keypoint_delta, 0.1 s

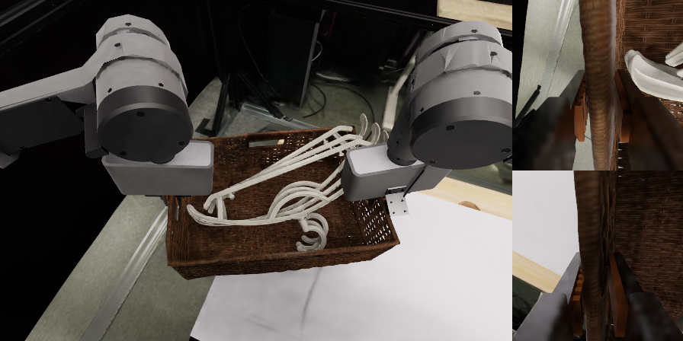R 218 416 188, 18 98 1, -98 18 -9, 11. L -157 411 186, -19 98 -2, 98 19 8, 13. Base. Camera 586, -1 86 52, 100 1 0

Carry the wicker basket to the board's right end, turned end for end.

R500500500489502499511498501 L500500500488498499513502501 B501497488
